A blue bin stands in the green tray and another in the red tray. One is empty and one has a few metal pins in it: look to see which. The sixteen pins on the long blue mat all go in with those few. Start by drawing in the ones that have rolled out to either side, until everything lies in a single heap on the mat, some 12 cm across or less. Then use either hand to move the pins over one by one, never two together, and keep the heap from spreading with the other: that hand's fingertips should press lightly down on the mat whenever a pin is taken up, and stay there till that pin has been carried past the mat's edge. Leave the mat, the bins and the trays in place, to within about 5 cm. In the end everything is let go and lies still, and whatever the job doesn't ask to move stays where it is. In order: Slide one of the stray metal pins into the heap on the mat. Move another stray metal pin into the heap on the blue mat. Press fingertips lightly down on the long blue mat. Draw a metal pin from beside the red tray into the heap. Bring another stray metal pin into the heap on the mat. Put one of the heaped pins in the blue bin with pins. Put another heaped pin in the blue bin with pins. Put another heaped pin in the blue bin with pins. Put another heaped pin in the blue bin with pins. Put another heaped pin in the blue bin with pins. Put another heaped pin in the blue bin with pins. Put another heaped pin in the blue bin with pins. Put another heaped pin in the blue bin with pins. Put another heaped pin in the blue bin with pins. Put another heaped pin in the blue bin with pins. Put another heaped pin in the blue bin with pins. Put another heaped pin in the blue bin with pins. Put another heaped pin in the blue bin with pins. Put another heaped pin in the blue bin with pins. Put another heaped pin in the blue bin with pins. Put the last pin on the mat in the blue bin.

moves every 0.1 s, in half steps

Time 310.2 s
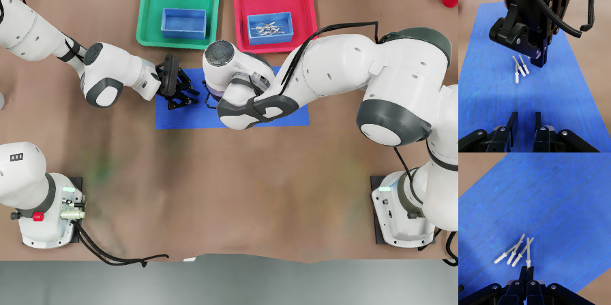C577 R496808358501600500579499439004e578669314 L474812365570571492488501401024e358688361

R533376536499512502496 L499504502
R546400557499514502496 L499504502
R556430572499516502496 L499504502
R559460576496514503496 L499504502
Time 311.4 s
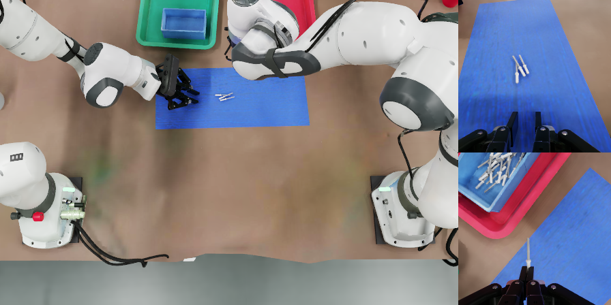C577 R513791387502600502567500425004e588663319 L474812365570571492488501401024e358688361

R525492557495504504496 L499504502
R528494561495504504496 L499504502
R529496567496504503496 L499504502
R534494576496506503496 L499504502
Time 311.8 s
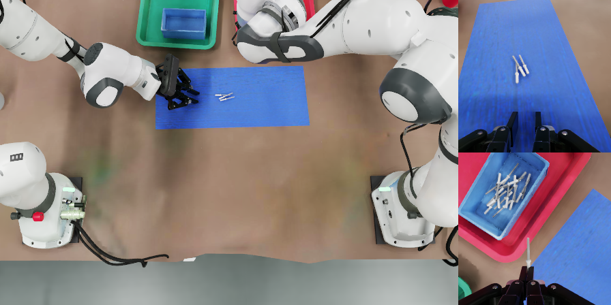C577 R518790396502600501563500422004e590664322 L474812365570571492488501401024e358688361

R524496559 L499504502
R526498565496504503496 L499504502
R527502567495504504496 L499504502
R532502579497506505496 L499504502
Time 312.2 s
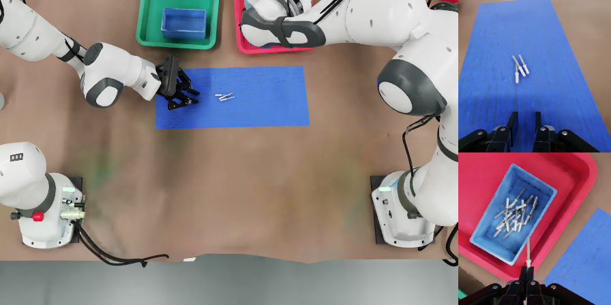C577 R523789406502600501559500420004e590666325 L474812365570571492488501401024e358688361

R522504563497502505496 L499504502
R524518564498504504496 L499504502
R522530560496504503496 L499504502
R522538560496506503496 L499504502
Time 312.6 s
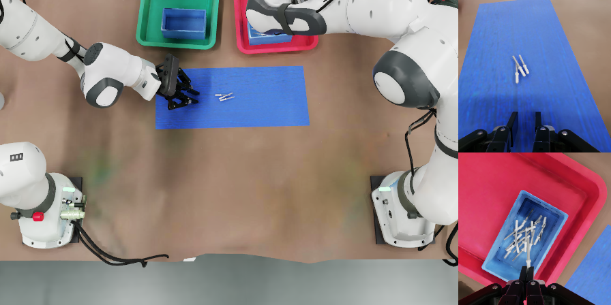C577 R529792416502600501556500417004e590669330 L474812365570571492488501401024e358688361

R516534550495504504496 L499504502
R507540533 L499504502
R498540520 L499504502
R492540510498500504496 L499504502
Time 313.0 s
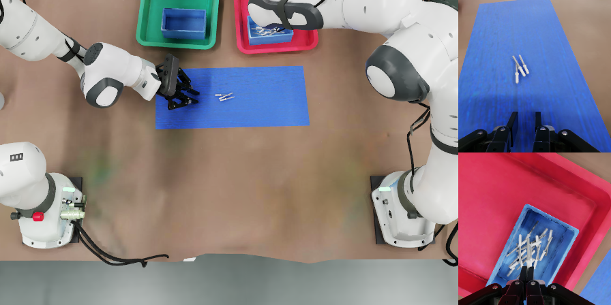C577 R531798420503600500553498415004e589673334 L474812365570571492488501401024e358688361

R491536509 L499504502
R491530509501500507496 L499504502
R490526510501500507496 L499504502
R490518510502500508496 L499504502
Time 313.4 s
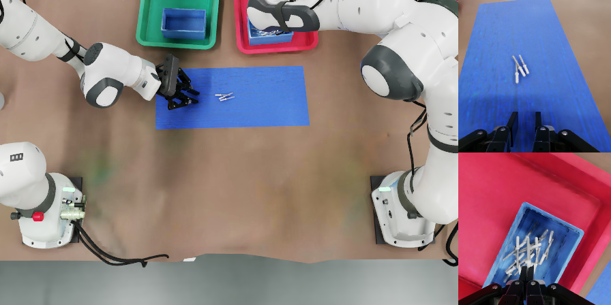C577 R531802420503600499553497415004e588676335 L474812365570571492488501401024e358688361

R491516509502500505496 L499504502
R491516509502500505496 L499504502
R491518509502500505496 L499504502
R491516509503500506496 L499504502
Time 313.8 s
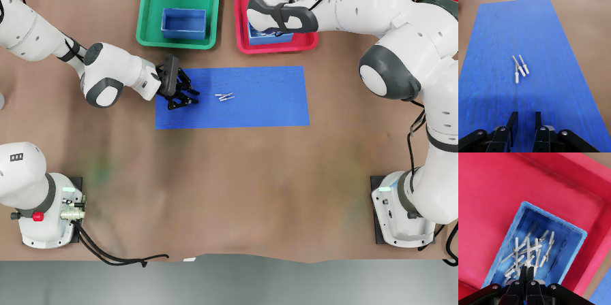C577 R531804420503600499553497415004e587677336 L474812365570571492488501401024e358688361

R491512509503500506496 L499504502
R491508509503500506496 L499504502
R492504507502500505496 L499504502
R492500507502500505496 L499504502
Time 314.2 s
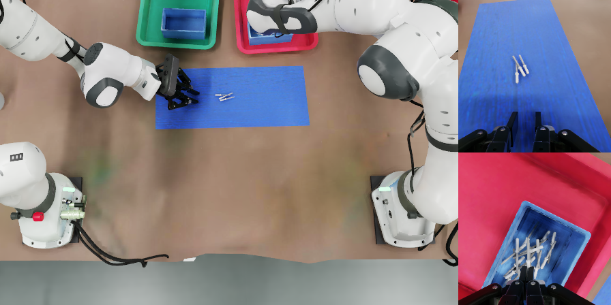C577 R531806420503600499553498415004e587678336 L474812365570571492488501401024e358688361

R492500507502500505496 L499504502
R492500507502500505496 L499504502
R492500507502500505496 L499504502
R493500505502500505496 L499504502
R494502506 L499504502
R495502504 L499504502
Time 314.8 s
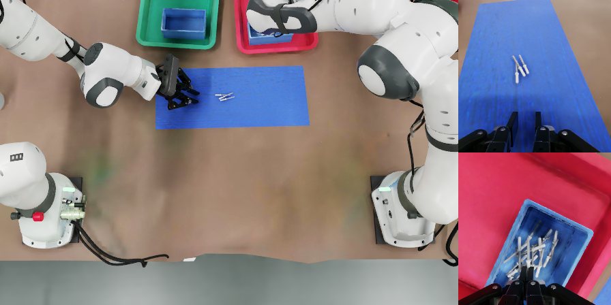C577 R530805421502600500552499415004e587678336 L474812365570571492488501401024e358688361

R498502504 L499504502
L499504502
L499504502
L499504502
L499504502
L499504502
L499504502
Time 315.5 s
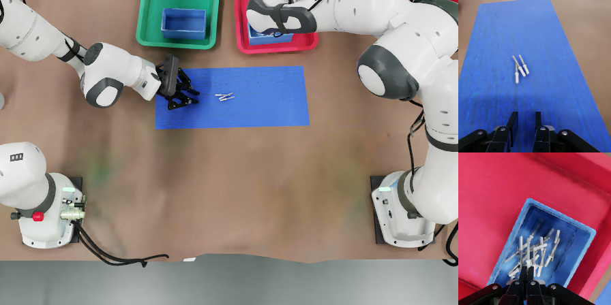C577 R530806421501600500553500415004e587678336 L474812365570571492488501401024e358688361

L499504502
L499504502
L499504502
L499504502
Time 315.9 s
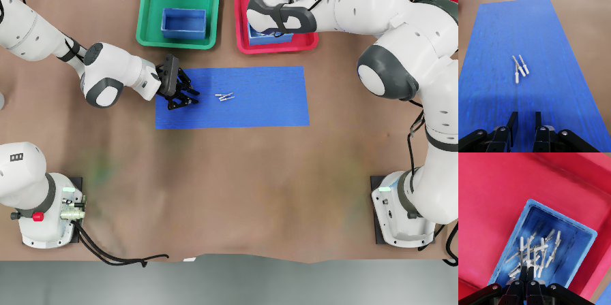C577 R530806421500600500553500415004e587678336 L474812365570571492488501401024e358688361

L499504502
R501500498500500500514 L499504502
R501500498500500500509 L499504502
R501500498500500500508 L499504502
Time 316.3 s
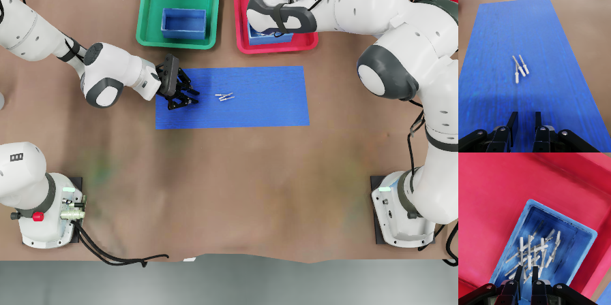C577 R530806421500600500553500415014e587678336 L474812365570571492488501401024e358688361

L499504502
L499504502
L499504502
L499504502
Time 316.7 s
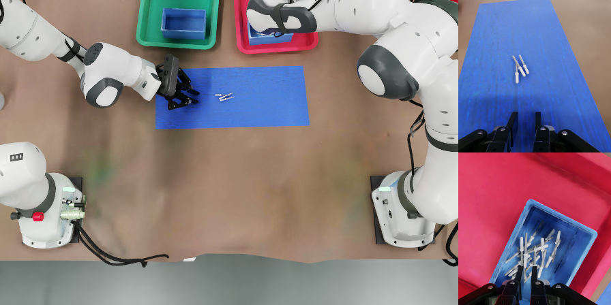C577 R530806421500600500553500415013e587678336 L474812365570571492488501401024e358688361

L499504502
L499504502
L499504502
L499504502
R502488496 L499504502
R502476496 L499504502
R503448495500494500500 L499504502
R504420493500490500500 L499504502
R498400471498474499500 L499504502
R494390449496462498500 L499504502
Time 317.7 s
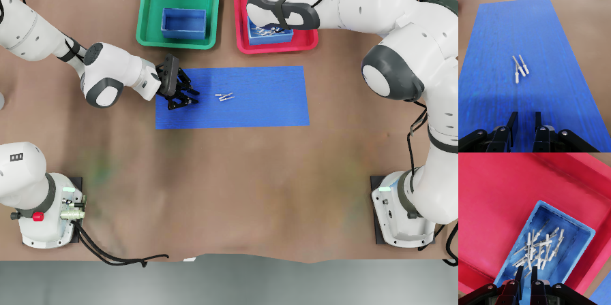C577 R528798422499600501559502419013e589674334 L474812365570571492488501401024e358688361

R485416421496454498540 L499504502
R477444401497452496540 L499504502
R483472406498460495540 L499504502
R482490405499462493532 L499504502
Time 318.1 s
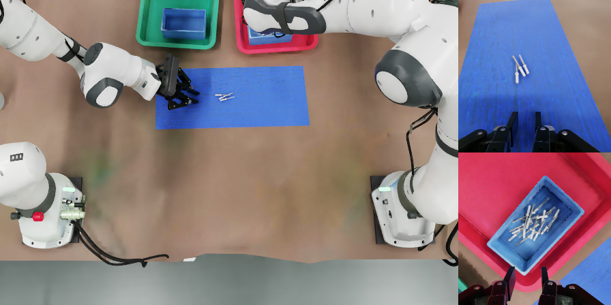C577 R523790411498600499575501434040e591668329 L474812365570571492488501401024e358688361

R478496408501460494522 L499504502
R481498423503464495512 L499504502
R477498421503462495500 L499504502
R474498419504460497500 L499504502
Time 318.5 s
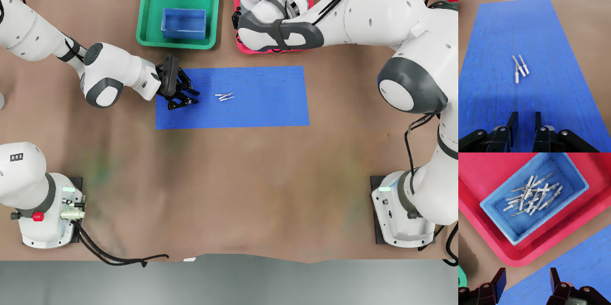C577 R518792400499600498586500448058e590666326 L474812365570571492488501401024e358688361

R478496428504464497500 L499504502
R475496425504462497500 L499504502
R473496421504460497500 L499504502
R477494430504464497500 L499504502
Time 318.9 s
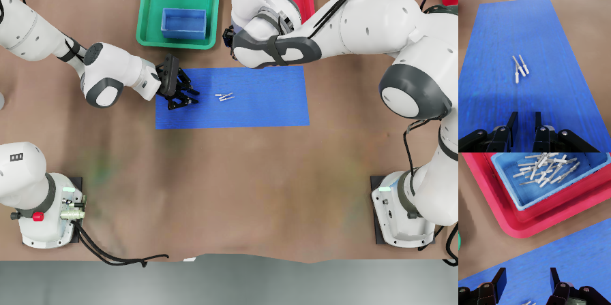C577 R512793389499600498594500465057e589665323 L474812365570571492488501401024e358688361

R474496426505462496500 L499504502
R472496423506458497500 L499504502
R476496432505462498500 L499504502
R474496426505462498500 L499504502
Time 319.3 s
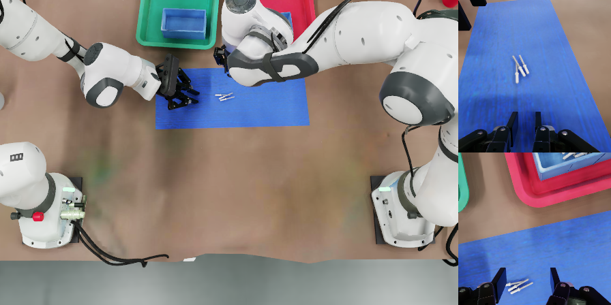C577 R506795378499600498599501483057e588664321 L474812365570571492488501401024e358688361

R473498425504460497500 L499504502
R477496435504464497500 L499504502
R478510437505462498500 L499504502
R480522445505464498500 L499504502
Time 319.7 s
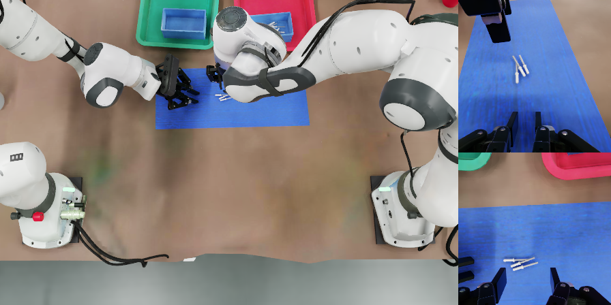C577 R501797368499600498600501501057e587664319 L474812365570571492488501401024e358688361

R483530452505464498500 L499504502
R488524468504474497500 L499504502
R493530484504476497500 L499504502
R497532496504480497500 L499504502
